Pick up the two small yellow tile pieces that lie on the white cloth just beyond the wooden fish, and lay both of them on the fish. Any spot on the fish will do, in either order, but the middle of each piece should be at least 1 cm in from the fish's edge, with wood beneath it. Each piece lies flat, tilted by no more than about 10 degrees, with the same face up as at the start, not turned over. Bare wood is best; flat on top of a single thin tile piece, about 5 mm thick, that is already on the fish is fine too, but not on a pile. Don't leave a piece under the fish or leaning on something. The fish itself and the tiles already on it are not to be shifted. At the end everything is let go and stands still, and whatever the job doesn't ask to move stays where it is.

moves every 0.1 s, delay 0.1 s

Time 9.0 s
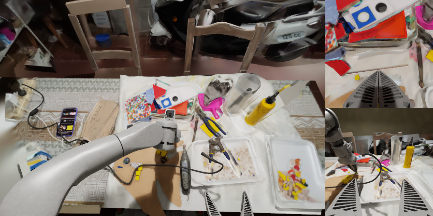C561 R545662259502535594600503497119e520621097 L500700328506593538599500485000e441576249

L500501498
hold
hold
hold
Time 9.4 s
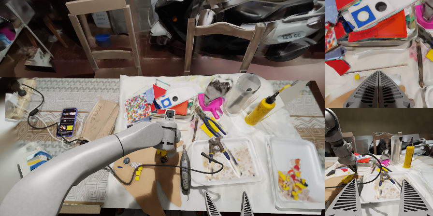C561 R545662259502535594600503497119e520621097 L500700327506593537599500485000e441576249

L500496500
L500493500
L499493500501494500500
L499494499501488500500
L500496499501486499529
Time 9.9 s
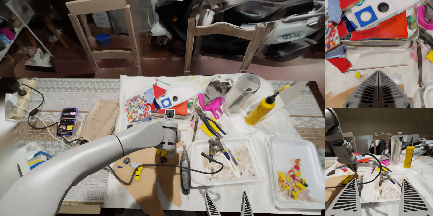C561 R545662259502535594600503497119e520621097 L499698327503593537600500490000e441576249

L501499498501486499529
L501500499500492500519
hold
hold
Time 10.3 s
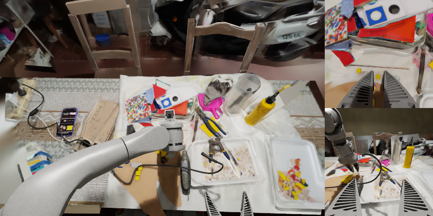C561 R545662259502535594600503497119e520621097 L499698326499593538600499505027e442577249

hold
hold
hold
hold
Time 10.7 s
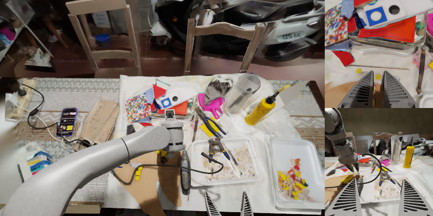C561 R545662259502535594600503497119e520621097 L499698326499593538600500505028e443577249

L499502499
L498504498
L498504498
L499503500
L499502501
L499502502
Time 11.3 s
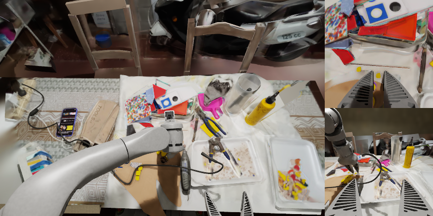C561 R545662259502535594600503497119e520621097 L499699325499593537600499505028e442577249

L499502502
L499501502
L500501503
L500501503
